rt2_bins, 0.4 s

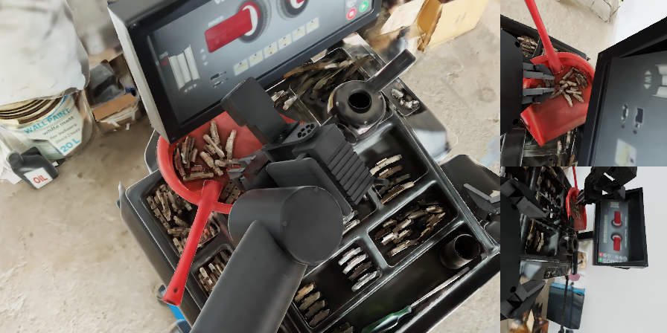R 356 -231 153, 95 15 -26, 16 -99 1, 107. L 547 48 122, 54 18 -82, 25 -97 -5, 19. Camera 292 234 809, 34 -26 -90, -58 -81 1

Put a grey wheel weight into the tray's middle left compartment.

0 128 128 128 128 128 128 0 145 129 123 127 107 204 215
